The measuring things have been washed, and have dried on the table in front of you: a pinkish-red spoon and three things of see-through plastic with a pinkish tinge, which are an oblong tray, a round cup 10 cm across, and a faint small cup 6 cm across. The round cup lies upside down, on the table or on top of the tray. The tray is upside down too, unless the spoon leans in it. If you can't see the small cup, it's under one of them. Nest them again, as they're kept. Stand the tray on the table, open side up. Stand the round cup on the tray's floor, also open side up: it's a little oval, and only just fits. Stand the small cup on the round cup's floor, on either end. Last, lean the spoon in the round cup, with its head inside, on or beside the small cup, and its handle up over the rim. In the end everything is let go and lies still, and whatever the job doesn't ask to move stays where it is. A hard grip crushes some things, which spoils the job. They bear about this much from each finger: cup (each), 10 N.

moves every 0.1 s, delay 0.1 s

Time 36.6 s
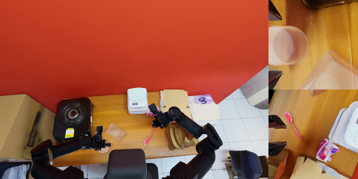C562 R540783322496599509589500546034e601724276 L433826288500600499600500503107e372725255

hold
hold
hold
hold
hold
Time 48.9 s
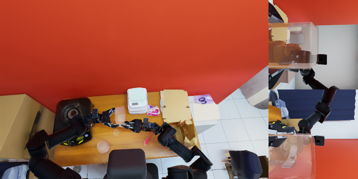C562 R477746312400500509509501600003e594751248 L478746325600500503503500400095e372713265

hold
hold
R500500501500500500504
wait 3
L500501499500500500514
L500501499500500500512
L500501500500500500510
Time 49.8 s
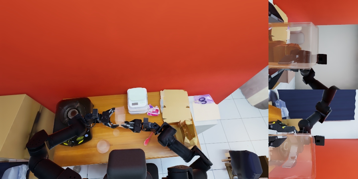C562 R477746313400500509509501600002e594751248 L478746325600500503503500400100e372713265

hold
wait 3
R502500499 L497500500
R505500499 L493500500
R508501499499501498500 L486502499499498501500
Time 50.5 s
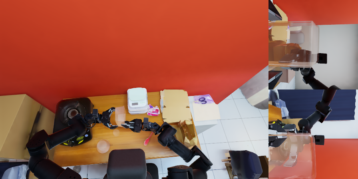C562 R478746313400500509509501600002e595750248 L477746324600500503503500400107e372713263

R511502499498502496500 L481505499498497502500
R511505500496505492500 L478512495494494506500
R511507500494507488500 L478518491491491509500
R507507498492508484500 L479523487488488512500
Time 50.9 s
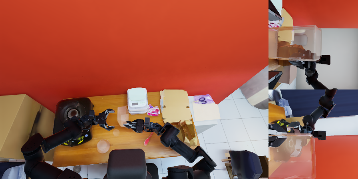C562 R482748313402511516517506598002e598747248 L469751323599508511512492401107e368710257

R504508499490510481500 L482527485486486514500
R501506499490510480500 L483527483485486515500
R500504501491510479500 L483527483485486515500
R499502502491511480500 L483527483485486515500
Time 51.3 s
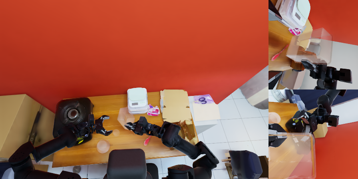C562 R484755312414544526536515592002e596745256 L461764317590533527536476410107e363705246

R498500503492511480500e451514546 L484527483485485514500
R497501504491511480500 L484527483485485514500
R497502505490511480500 L484528482485486515500
R499507503488512477500e486460557 L484527483485486515500
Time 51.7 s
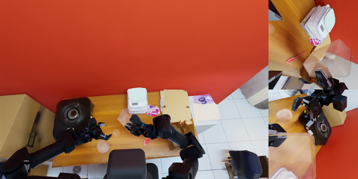C562 R484756312430565531551515585002e584746270 L455775311576555535558468425107e361702240

R502511503486513473500e491447559 L485526484485486515500
R506516505486514471500e488447553 L485526485486486515500
R506516506489512473500 L486527484486487514500
R502522503491510479500 L485528483485486514500
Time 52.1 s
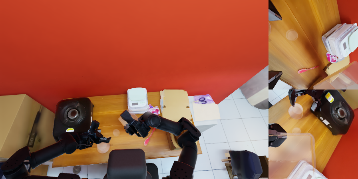C562 R485762312466591525572508569002e577731289 L447788304551579534581469451107e362703242

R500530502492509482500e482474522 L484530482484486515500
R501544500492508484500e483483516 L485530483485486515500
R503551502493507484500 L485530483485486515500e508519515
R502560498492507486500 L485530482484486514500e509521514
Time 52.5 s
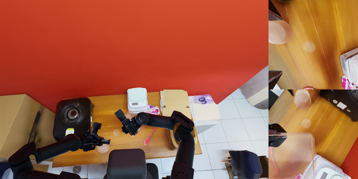C562 R485777313491598517580497560002e568726296 L440800297525594522595480477107e364707248

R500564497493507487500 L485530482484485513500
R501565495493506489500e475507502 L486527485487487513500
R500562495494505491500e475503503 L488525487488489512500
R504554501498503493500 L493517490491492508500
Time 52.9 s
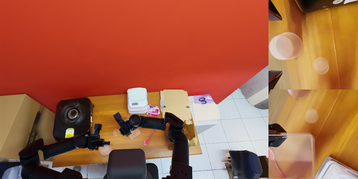C562 R485802312506599509584490553002e558730296 L434811290504600505600496499107e367713254

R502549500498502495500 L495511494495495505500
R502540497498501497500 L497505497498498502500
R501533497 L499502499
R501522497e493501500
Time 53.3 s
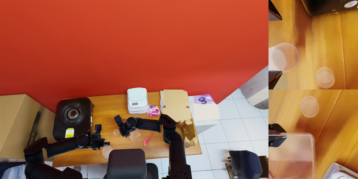C562 R485817313510599508585487552002e552733295 L433814289500600500600500503107e369716256

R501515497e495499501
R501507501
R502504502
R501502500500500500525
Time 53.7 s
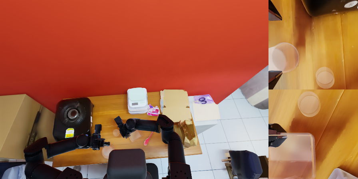C562 R485822312511599507584487552002e550733295 L433814289500600500600500503107e369716256

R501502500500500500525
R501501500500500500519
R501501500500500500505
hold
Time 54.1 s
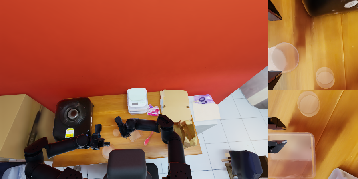C562 R485822312510599507584487552026e550733295 L433814289500600500600500503107e369716256

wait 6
R500496499 L505500496500497500500
R499492499 L510500491500495500500
R498483499 L520500481499491500500
R497476501 L526501475499487500500
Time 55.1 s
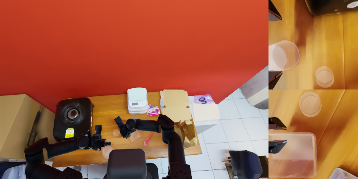C562 R485820311511599507584487552026e551733295 L436814287499600501599501512107e369717256

R497482502 L520501479499492499500
R498480502502498504500 L514506483499494499500
R500473501504496507500e522484506 L513511486500492500500
R502470503506494511500e532482505 L511519486499496500500
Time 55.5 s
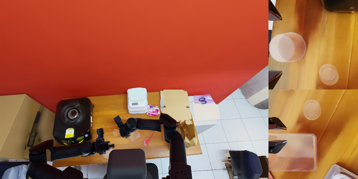C562 R484811311505599509584491554026e557730296 L444816281500600501597500525107e371722255

R505472504507492513500 L505523491
R506476503507492513500 L499522498
R505479503506493511500 L499517498
R504483501505494509500 L499513499
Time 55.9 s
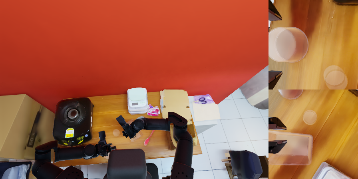C562 R485802312486598517578500563026e569725296 L445823279500600500597500525107e373726256

R503488501503496506500 L500510499
R503492500502497504500 L499508499e502507496
R502492502502497504500 L499505499e500505495
R501492501502497504500 L499502499
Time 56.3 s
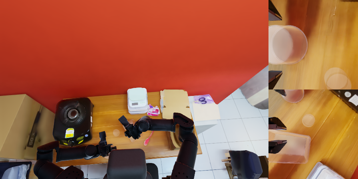C562 R486799312478596519574504567026e575724294 L445827279500600500597500525107e374728256

R501492502502498504500
R501493500502498504500
R502495501502499503500
R501495500501498502500
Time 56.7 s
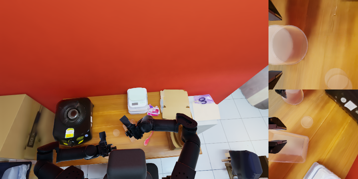C562 R487796312472594521572506569026e579723293 L445827279500600500597500525107e374728256

R500494500501498503500
R500495501501499502500
R501498501 L500500500500499500480
L500500500500499500480
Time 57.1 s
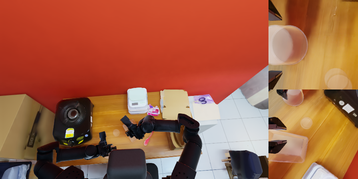C562 R487795312470593521571507570026e581722292 L445827279500600500597500525103e374728256

L500500500500500500484
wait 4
L500500500500500500507
hold
hold
hold
R500496500502499502500 L500496500
R500492500504497504500 L500491500
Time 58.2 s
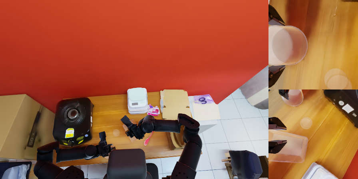C562 R487795312469593522571507570026e582722292 L445826279500600500597500525090e374728256

R502485499507495509500 L500481501
R503479499509494513500 L501473501
R505473498511492516500 L503466504503502497500
R505469497513491519500 L505463507505504496500
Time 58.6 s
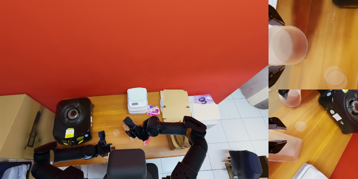C562 R487786313450581530562509578026e593720285 L445817278501600501597499524090e371724254

R507468497513491519500 L507464512508508494500
R508469495513490518500 L510466515511511491500
R507469496513491518500 L511470518514513489500
R507471496512491519500e526498461 L512472520516514489500
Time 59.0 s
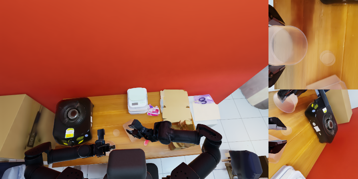C562 R488773313427559535548508587026e606718273 L448805283512599512599487511090e367717251

R508473496512491519500e520500464 L512473520516515488500
R508474496512491518500 L512473520516515488500
R508474497512491518500 L511473521516515489500
R508473498513491518500 L513473520516515488500
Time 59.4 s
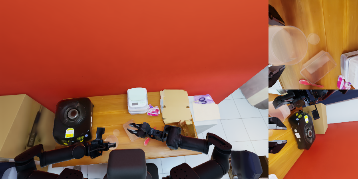C562 R489756311408524529531501595026e614717261 L455792292536588531593469481090e364710245

R507478498511492516500 L512474520516515488500
R506482499509493514500 L511474519516515488500
R503488500507496510500 L511474520516515488500
R502493501504498506500 L511475520516515489500
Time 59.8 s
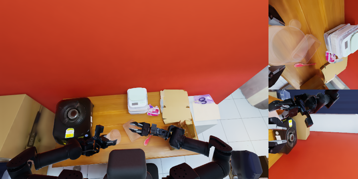C562 R491747311402501522522493597026e614719259 L461781299559570539578461452090e362706241

R500497500501498503500 L511475521516514489500
L511474520515514488500
L511474520515515488500
L511475521516515488500
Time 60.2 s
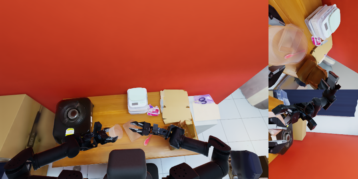C562 R492747311402498520520492598026e613720259 L466770307578550537558463427090e362705241

L513475521516514488500
L513476520516514488500
L513475519516515488500e508519515
L512476520516515488500e510522517
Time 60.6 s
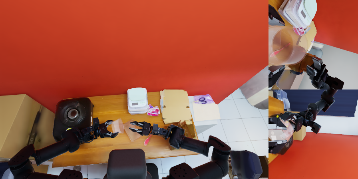C562 R491747311402498520520492598026e613720259 L471759315593527527534476409090e364709246

L512476520515515487500
L513477519515515488500
L511480518513512490500
L510482516511510491500
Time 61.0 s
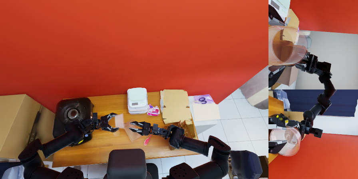C562 R491747311402498520520492598026e613720259 L475751320599508512512490401090e368716253

L507488511508507494500
L505492508505504496500
L502496504503502498500
L501498502
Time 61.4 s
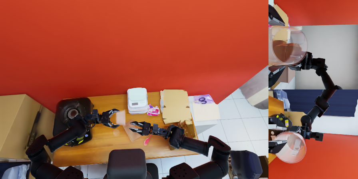C562 R491747311402498520520492598026e613720259 L477746324600500503503500400090e372721259

hold
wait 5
R495500500
R490499501
R484499502
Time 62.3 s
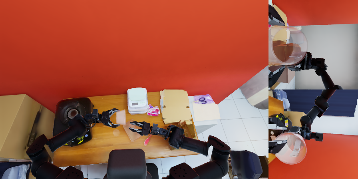C562 R490747311402498520520493598026e612721260 L478746325600500503503500400090e373721260

R482498503501500499500
R484498502
R487497502
R489498502
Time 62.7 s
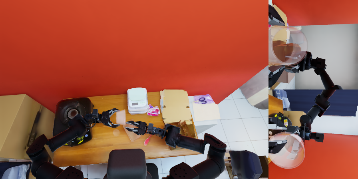C562 R484746312402498520521492598026e610723263 L478746325600500503503500400090e373721260

R490499502
R492500502
R493500502
R494500502
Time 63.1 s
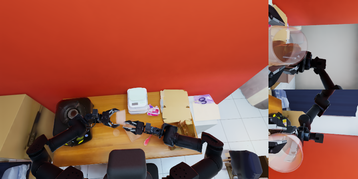C562 R480746312402498520520492598026e608725265 L478746325600500503503500400090e373721260

R494500503
R495500503
R497500502501500500481
R499500501500501500481
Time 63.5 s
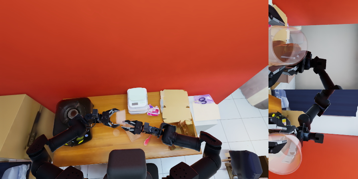C562 R478746313402498520520492598020e607726266 L478746325600500503503500400090e373721260

R500500500500501500488
hold
hold
hold
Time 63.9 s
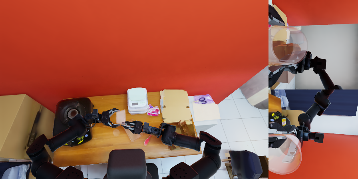C562 R478746313402498521521492597006e607726267 L478746325600500503503501400090e373721260

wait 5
L500500500499499500518
L500500500499499500518
L499501499500500500514
hold
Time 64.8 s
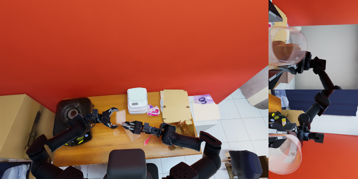C562 R478746313402498521521492597006e607726266 L478746325600500503503500400107e372721260

hold
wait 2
R502500501 L497500500
R505500501 L494500500
R509502500501499498500 L488503500500500502500
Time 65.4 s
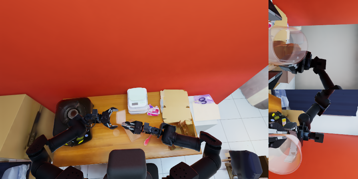C562 R479746313402498521521492597006e607725266 L477746324600500503503500400107e372720259

R512504500501499497500 L483506500499499504500
R514510501503498492500 L482516500498498509500
R514516500504496487500 L484523498498498514500
R513522500506494482500 L488531496498498520493
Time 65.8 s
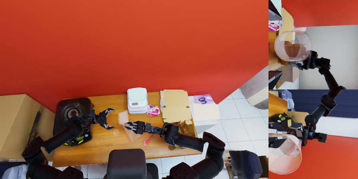C562 R484751312402509517516487598006e610722265 L470753324599512505505498400107e369717256

R511525500508493479500 L491537496497497523493
R510527501509493477500 L494538495497497524490
R509527501509493476500 L494539494497497525494
R509526500508492477500 L494537494498497525492
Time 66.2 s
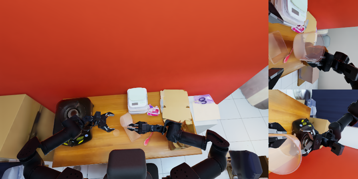C562 R489765312409540510499473596006e611717267 L466770322588547508512495401097e368714256

R507526499508492477500 L495538494497497524494e505505509
R507527499509492477500e491502514 L497538494497498524492e510510515
R506526498509491477500e488504516 L498537495497498524495
R506527498507492477500 L498537494497498524493
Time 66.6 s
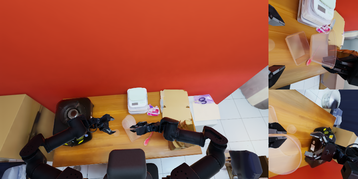C562 R493776312424565508480465592006e608716271 L462785320568573509518495402089e371715260

R505527498507492477500 L497537494497498524495
R505527498508491477500 L497539494497498524492
R505528497508491477500 L497539495497497524494
R505528497508491477500 L498535494497498522493
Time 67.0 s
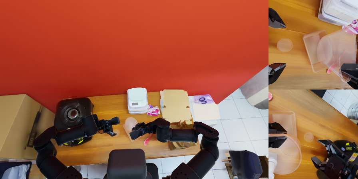C562 R498790312454588511456467583006e599717282 L459804318533594507525498403080e382721273

R505528496507491477500 L499531495497498519500e538523522
R504524497506492480500 L500522496497499513500e528517514
R504521499505493483500e470501521 L502514497498499508500
R503514500504495489500e479502513 L500506500500499504500
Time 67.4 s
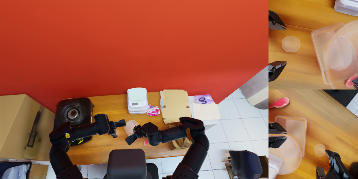C562 R501800311479596516439474575006e588717291 L458813316512599504528500404076e392727280

R501510499502497493500 L502502499
R501504500501499496500
Le500494504
Le500494504
